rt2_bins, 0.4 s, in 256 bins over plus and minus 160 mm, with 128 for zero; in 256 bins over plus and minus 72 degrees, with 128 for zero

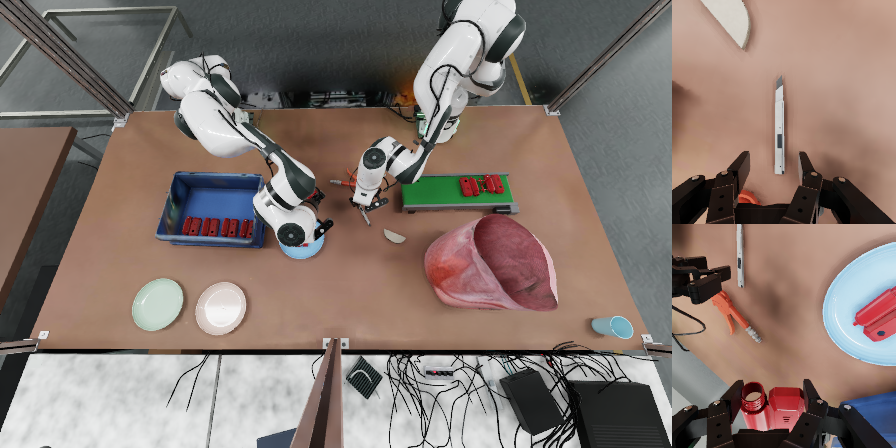R 468 -76 204, -60 4 -80, 54 -71 -45, 66. L 417 130 76, -2 -1 -100, 42 -91 0, 54. Camera 869 24 1056, -34 -1 -94, 0 100 -2

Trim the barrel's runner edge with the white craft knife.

0 128 128 128 128 128 128 181 128 129 129 128 128 127 101
